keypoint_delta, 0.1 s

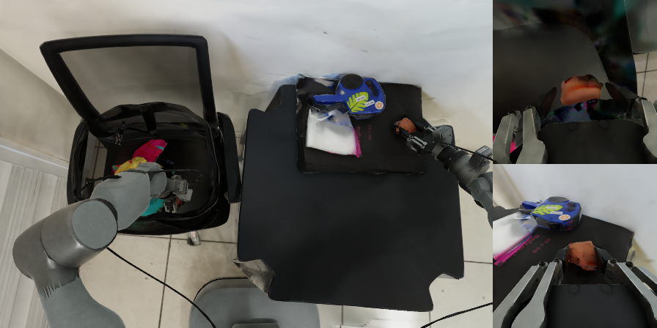R 527 856 312, -43 50 75, 87 1 50, 44. L -214 1098 103, 7 100 -6, -12 -5 -99, 88. Camera 894, 3 98 21, 100 -3 0

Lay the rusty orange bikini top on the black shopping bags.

R500500500504500502496500498 L499498501501500502501499502
